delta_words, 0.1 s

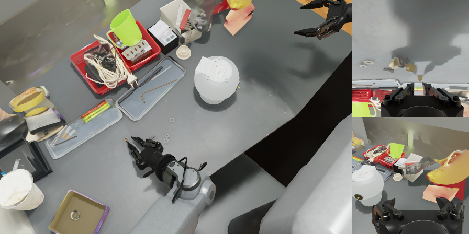R 352 753 598, -76 58 28, 33 -3 94, 89. L -139 946 298, -63 50 60, -70 -3 -71, 20. Camera 973, 0 93 37, 100 0 0

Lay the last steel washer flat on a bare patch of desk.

L right 27 up 12 away 5 tipnear 10 cw 6 tipright 7 open 1
